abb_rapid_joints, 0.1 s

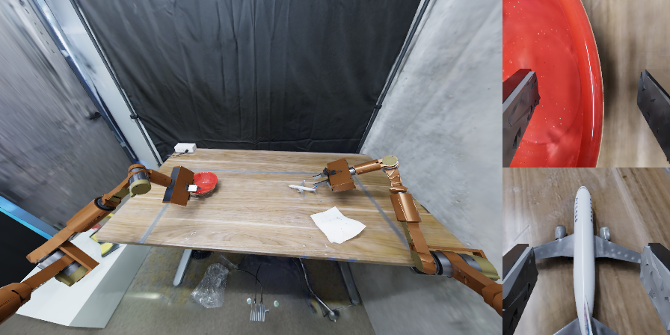R joints 161 -58 -77 -70 72 97 -64, 806 -328 86, 26 75 -61, 96 -26 9, 40. L joints 17 61 -58 -102 -45 85 42, 761 267 51, 41 -37 -83, -88 7 -46, 40. Base. Camera 289 0 579, 79 0 -62, 0 -100 0
T_ROB_R: MoveAbsJ [161.3,-57.9,-77.3,-70.2,71.8,96.8,-64.3], vmax, fine, tool0;
T_ROB_R: g_MoveTo 40.2;
T_ROB_L: MoveAbsJ [17.2,61.1,-57.9,-102.1,-44.7,84.9,42.1], vmax, fine, tool0;
T_ROB_L: g_MoveTo 39.5;
Set_base [0.0,0.0,0.0];

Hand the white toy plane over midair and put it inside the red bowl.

T_ROB_R: MoveAbsJ [161.4,-58.8,-78.2,-66.3,71.4,96.5,-65.8], vmax, fine, tool0;
T_ROB_R: g_MoveTo 40.4;
T_ROB_L: g_MoveTo 39.6;
